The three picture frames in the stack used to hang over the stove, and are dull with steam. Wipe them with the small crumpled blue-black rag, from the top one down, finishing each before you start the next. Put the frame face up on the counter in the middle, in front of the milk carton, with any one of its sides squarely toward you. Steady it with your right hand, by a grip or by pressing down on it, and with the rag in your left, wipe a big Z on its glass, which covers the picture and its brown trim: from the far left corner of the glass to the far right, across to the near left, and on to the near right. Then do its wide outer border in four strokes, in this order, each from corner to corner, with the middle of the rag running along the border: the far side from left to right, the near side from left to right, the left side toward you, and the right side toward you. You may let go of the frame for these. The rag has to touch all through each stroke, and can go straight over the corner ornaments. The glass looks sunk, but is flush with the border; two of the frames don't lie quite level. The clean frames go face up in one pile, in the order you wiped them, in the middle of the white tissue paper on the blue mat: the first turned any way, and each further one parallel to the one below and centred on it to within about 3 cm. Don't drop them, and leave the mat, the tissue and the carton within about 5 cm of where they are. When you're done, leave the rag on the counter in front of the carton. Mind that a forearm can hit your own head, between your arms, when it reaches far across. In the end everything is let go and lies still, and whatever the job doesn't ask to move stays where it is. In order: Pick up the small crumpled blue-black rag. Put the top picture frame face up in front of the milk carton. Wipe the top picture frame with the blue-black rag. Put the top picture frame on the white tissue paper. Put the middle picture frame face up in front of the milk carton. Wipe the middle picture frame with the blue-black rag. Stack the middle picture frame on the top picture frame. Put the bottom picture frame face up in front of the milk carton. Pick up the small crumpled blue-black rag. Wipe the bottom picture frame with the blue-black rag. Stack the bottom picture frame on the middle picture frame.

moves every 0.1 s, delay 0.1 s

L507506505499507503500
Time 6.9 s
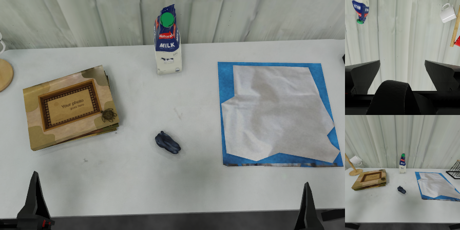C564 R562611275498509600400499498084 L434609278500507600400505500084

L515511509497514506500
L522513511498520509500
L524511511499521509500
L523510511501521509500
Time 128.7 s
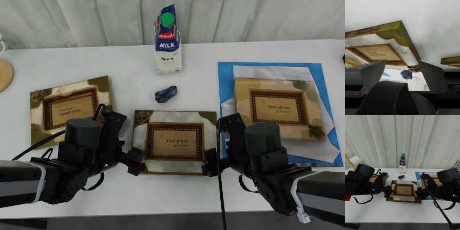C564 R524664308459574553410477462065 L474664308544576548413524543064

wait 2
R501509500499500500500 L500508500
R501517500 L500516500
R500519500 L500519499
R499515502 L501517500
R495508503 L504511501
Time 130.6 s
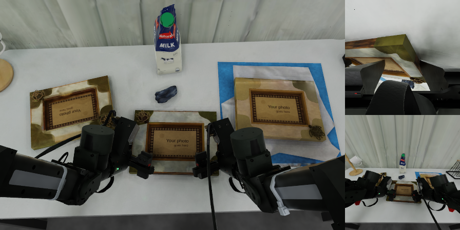C564 R520672309458575552410476462066 L478672308543576548412523542065

R465465494502486513500 L537464490501515485500
R465458495503486513500 L536458491502515485500
R465459494503486513500 L536459490501515486500
R465461493502486513500 L536462487500515486500
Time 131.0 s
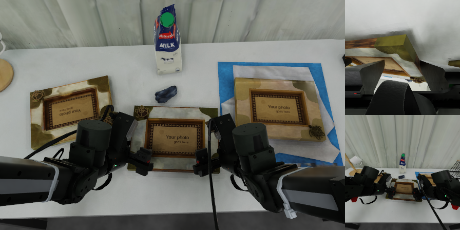C564 R520665309458574552411476462067 L478664309544575549413523543066

R465461492502486513500 L536462486500515486500
R465469492502486513500 L536471486500515486500
R465478492502486513500 L536480486499515487500
R465482492502485512500 L536484486499515487500
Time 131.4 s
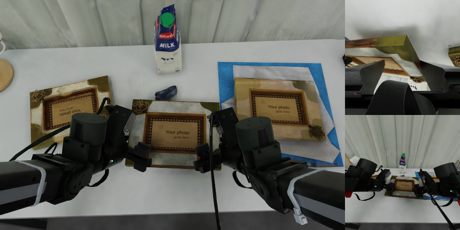C564 R520659309458574552411476462067 L478658309544575549413523543066

R465482493502485512500 L536484486499515487500
R465482494502486512500 L536484487500514486500
R465481494503486513500 L536483488500514486500
R465481494503486513500 L536483488501514486500
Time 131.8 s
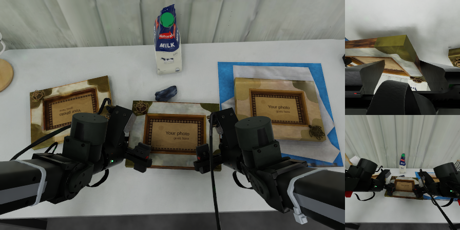C564 R520660308458575551411475463067 L478658309544576548413523543066

R465481494503486513500 L536483488501515486500
R478482498503486513500 L549482491501516486500
R490482501502486513500 L561481494501517486500
R498482503502485512500 L568481495501519486500
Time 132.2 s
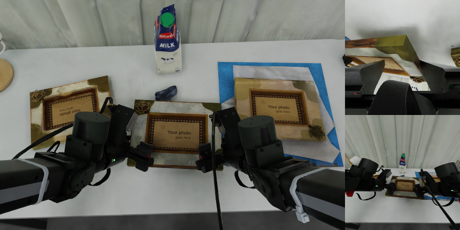C564 R523660309458575551410475464067 L481658310545575548413524544066

R496482503502484512500 L566483494501520486500
R495482503501483512500 L564484492501521486500
R495484503501484513500 L564484491501521486500
R496485502501485513500 L565483490500522486500
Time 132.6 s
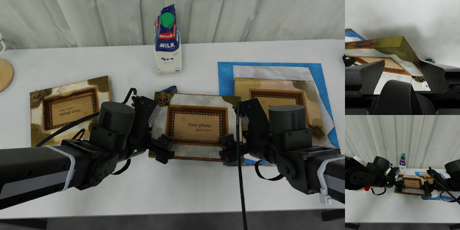C564 R535659314459577549410475464067 L493657314550573547417524551066

R497486502501485513500 L565483489500522486500
R497485503501485513500 L565482488501523486500
R497486503501486513500 L565482487501523486500
R496486503501486513500 L564482486501523487500
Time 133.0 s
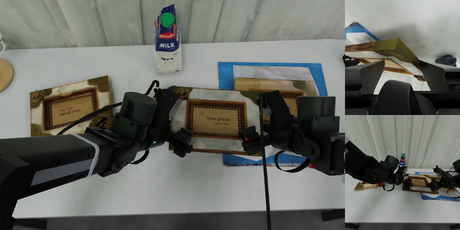C564 R547659317459578547410474464067 L504657318556571543423526558066

R496486504501486513500 L564482486501523487500
R496487504501487513500 L564481486501522486500
R496487504501487514500 L564481485500522486500
R496488504500488514500 L563481484500523486500
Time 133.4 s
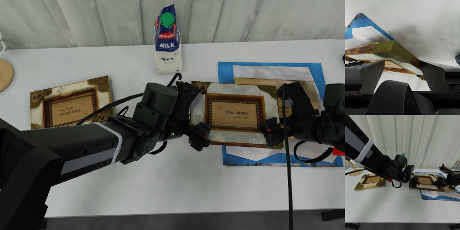C564 R561658322459580545410474465067 L517657322561569538429527565066

R496488504500488514500 L563480484501523486500
R496488505501488514500 L562481483501523487500
R496488505501489514500 L562481483501522487500
R495488506501490514500 L561481482500522487500
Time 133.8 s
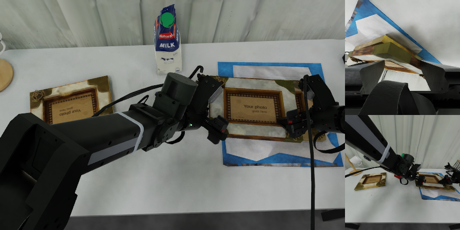C564 R572658325460581542410474465067 L527656325566567533436528572066

R495488507501490514500 L561481482500522487500
R494489507501490514500 L559482480500522487500
R492490506501490514500 L557483479500522487500
R487495505502491515500 L553488478500519488500
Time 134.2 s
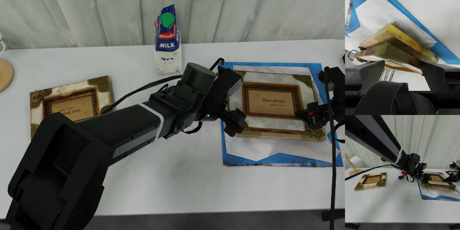C564 R585658330461583540410474465067 L540656330572564527444530578066

R483499505503491515500 L550492477500516489500
R475500503503491515500 L542492475500515490500
R467496502504491515500 L535490474499514490500
R463494501504491515500 L530488474499513490500
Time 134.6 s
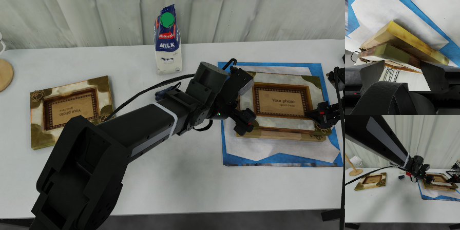C564 R590662330461584538410474465067 L545660330573564525447530579066

R463494501504492515500 L529489474499513490500
R463496499503492515500 L528493473499513491500
R463498498502492515500 L527496473498513492500
R464498498501492515500 L526497473497512492500
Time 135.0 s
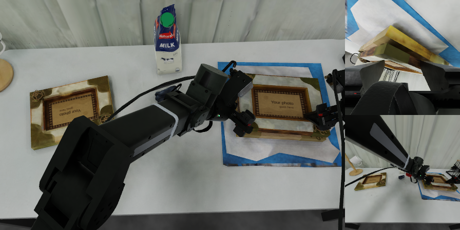C564 R590664330460584538410473465067 L545662330572565524446531579066

R464497497501493514500 L525496472497512493500
R474497499501495510500 L520494480498509494500
R483497501501496506500 L514496487499506496500
R496498502501498502500 L504500492499503499500
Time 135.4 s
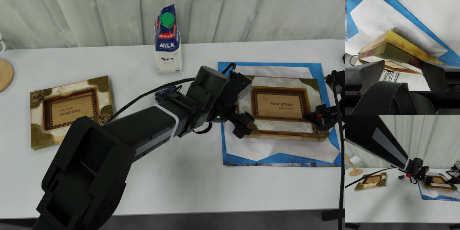C564 R590664330460584538410473465067 L545663330572565524446531578066

R507498502501499498500 L497503497500500501500
R507499501 L496503497
R510498500 L492499500
R511497498 L489496502
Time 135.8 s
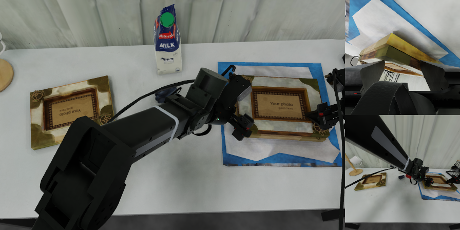C564 R591663331462584538410475464066 L544664328572566523446531578066

R508490497 L491489502
R503485497 L495483501
R500480498 L499480499
R501476500 L499482498
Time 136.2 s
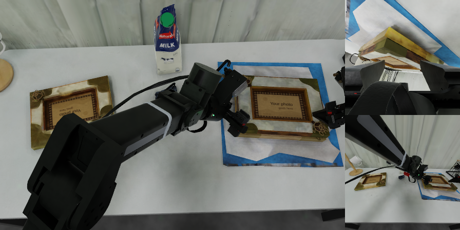C564 R595660330462584538410475465066 L541659330571565525445530578066

R500484500 L499490497
R499493499 L500496497
R499498498 L500500498
R499498499 L500502498
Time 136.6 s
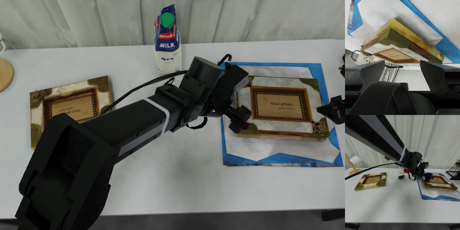C564 R595656331462584538410475464066 L541655330571566525445530578066

R499498499 L500501498
R499498500
R499498500
hold
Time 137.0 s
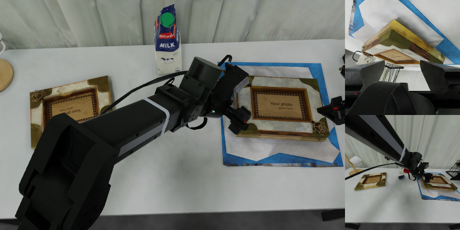C564 R595656330461584538410475464066 L541655329572566524446530579066

hold
hold
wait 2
R486500501 L487502500499498500500
R472500502501498501500 L473503500499496501500
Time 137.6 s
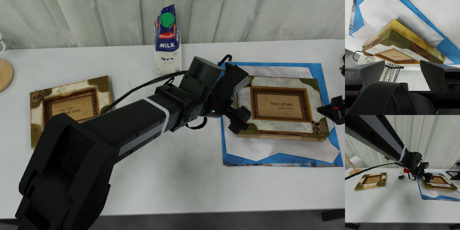C564 R594655330461584538410475464066 L540656328571566523446531578066

R462500505502496501500 L465501501500494500500
R462501505502497501500 L464497505502493500500
R465500504502498501500 L466497504502494500500
R465500505502498501500 L467498503502494500500
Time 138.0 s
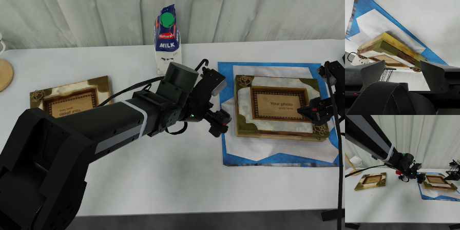C564 R581655330458583537413474458066 L527657328569567527441532574066

R465500505502497501500 L465499503502494500500
R464500505502497501500 L465499503502494501500
R464500504502497501500 L465499503501494501500
R464500504503498501500 L465499502501494501500
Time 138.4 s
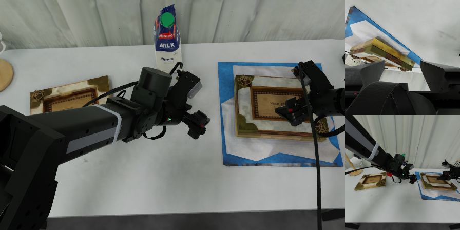C564 R565655331454581536416474453066 L512657327566568532435531569066

R464500505503498501500 L465500502501494501500
R465500505502498501500 L465499502502494500500
R465500505502498501500 L465499502502494500500
R465500504502498501500 L465499502502494500500
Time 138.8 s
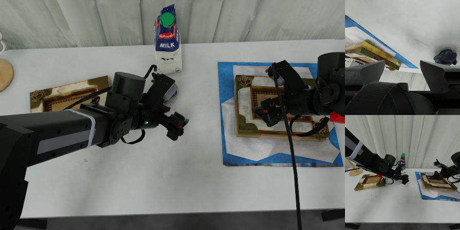C564 R551655332451579536419473448066 L498658327562569537429530563066

R465500505502498500500 L466499502501495500500
R466500505502498500500 L466499501501495500500
R466501505502498500500 L466499501501495501500
R466502504502498500500 L467499500501495501500
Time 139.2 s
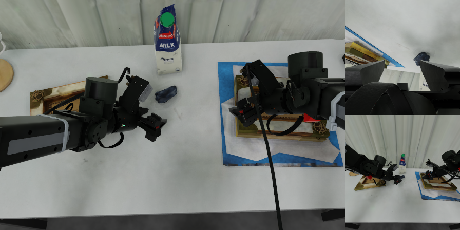C564 R538655332448578535422473444066 L486659327559569541424530558066

R466503504502498500500 L466499500501495501500
R466504504502498500500 L465500500501495500500
R466504505501498500500 L465500501501495500500
R465502506502498500500 L466500500501495500500
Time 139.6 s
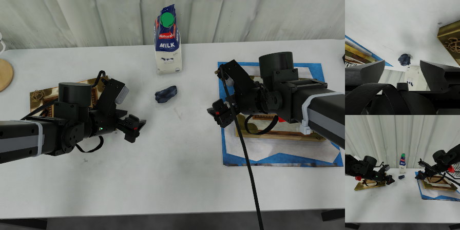C564 R523655333445576534426474439066 L471660327555570546419529551066

R465503506502499500500 L466499500501495501500
R466503506502499500500 L466499500501495501500
R466503506502498500500 L466500500501495501500
R466503506502498501500 L466501499500496500500
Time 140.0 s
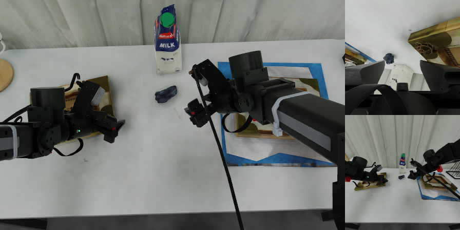C564 R509654334443575533429474434066 L457661327550570550415528545066

R465504505502498501500 L466501499500496500500
R465504505502499500500 L466500498500495501500
R465503505502499500500 L466501497500495501500
R465503505502498500500 L466501498500495501500
